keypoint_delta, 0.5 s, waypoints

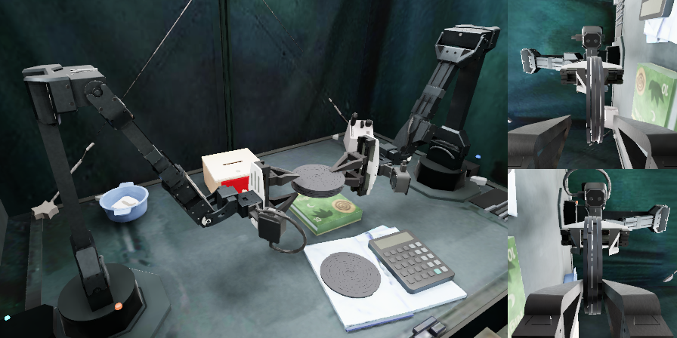R 185 376 661, -89 1 -45, -1 -100 -1, 17. L 84 374 606, 89 1 46, 0 100 -1, 45. Camera 509, 0 48 88, 100 1 0

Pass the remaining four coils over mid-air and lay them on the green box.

R500500500500483500500517500 L510500502500506499501497499
